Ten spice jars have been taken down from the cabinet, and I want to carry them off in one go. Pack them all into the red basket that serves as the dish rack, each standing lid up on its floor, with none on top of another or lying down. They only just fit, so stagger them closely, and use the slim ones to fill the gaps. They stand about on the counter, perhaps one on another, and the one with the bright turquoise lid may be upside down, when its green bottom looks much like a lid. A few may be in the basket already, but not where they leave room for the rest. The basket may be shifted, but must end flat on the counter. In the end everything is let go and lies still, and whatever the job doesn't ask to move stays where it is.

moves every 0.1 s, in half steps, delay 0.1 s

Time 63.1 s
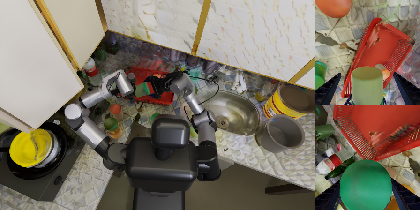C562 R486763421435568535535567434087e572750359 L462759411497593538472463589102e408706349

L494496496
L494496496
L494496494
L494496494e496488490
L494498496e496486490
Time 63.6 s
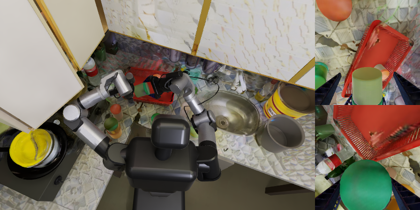C562 R486763421435568535535567434087e572750359 L461758410497593537472463589102e407705347

L494498496
L494498494
L494496496
L496496496
L498498498
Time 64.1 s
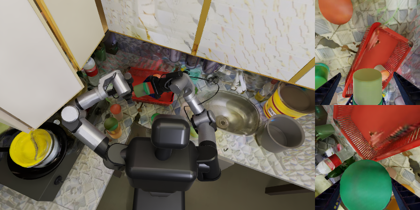C562 R486763421435568535535567434087e572750359 L459757409497593537472463589102e406703345

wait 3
R500502500e500498500
R500506502506494496490e500494502
R500510504511488489490e500488504
R502514510515484485490e500482508
R505516514521480481490e502478508
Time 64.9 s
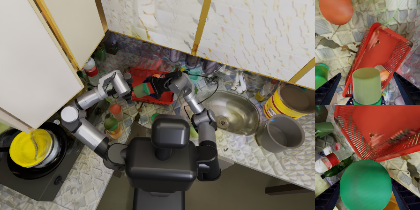C562 R486764422436569535542569441087e572749360 L459757409497593537472463589102e406703345

R509522518525478477490e504474508
R511524521527474473490e506470510
R519524527529472471490e504468510
R526524533532470468490e506466508
R534524536532468466490e508464508
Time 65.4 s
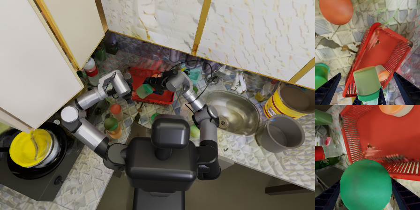C562 R489770428444573539569567473087e573741362 L459757409497593537472463589102e406703345

R540522540532468466490e508462508
R548516546530470466490e508462506
R554514549530472464490e506462506
R557508551530474464490e506462504
R561504551526474465490e504464504
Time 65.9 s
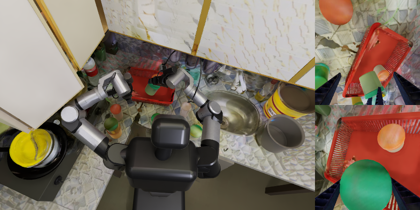C562 R502774440457577548590539518087e575731364 L459757409497593537472463589102e406703345

R562498549524476467490e504466502
R564494549523480469490e508470500
R560492543519482471490e506472500
R552490538517486475490e506476500
R544490530513488481490e506482500
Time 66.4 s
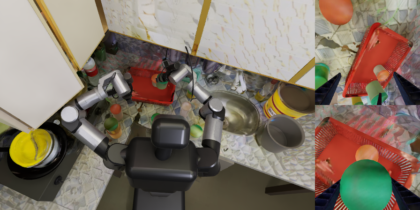C562 R515773451467577554591511540087e576724364 L459757409497593537472463589102e406703345

R533492520509492486490e504488500
R523494515506496492490e502492500
R510498508e500496500
R506500502
hold
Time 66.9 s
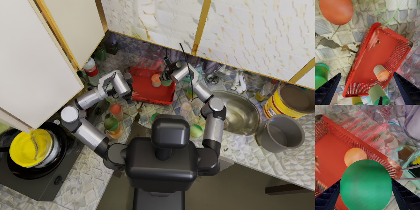C562 R521771455470577557589500546087e577722364 L459757409497593537472463589102e406703345

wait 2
R502512502
R502524502
R502534500
R498534498
R498532498
